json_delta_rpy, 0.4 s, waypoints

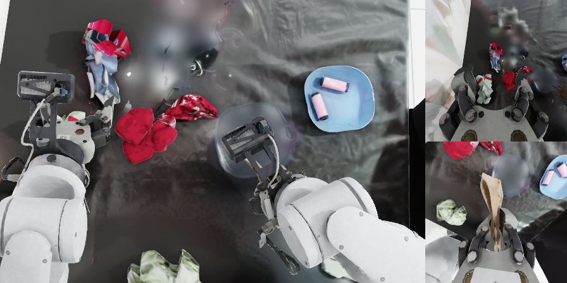R 391 -87 152, 32 23 -92, 54 -84 -3, 10. L 490 202 219, 84 2 -55, 2 -100 0, 83. Camera 224 -12 1129, 23 1 -97, 6 -100 0

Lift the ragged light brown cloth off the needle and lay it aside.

{"right": {"position": {"x": 14.0, "y": 4.0, "z": 30.4}, "rotation": {"roll": 0.9, "pitch": -2.8, "yaw": 0.0}, "grip": 0.00}, "left": {"position": {"x": 0.0, "y": 0.0, "z": -0.1}, "grip": 0.70}}
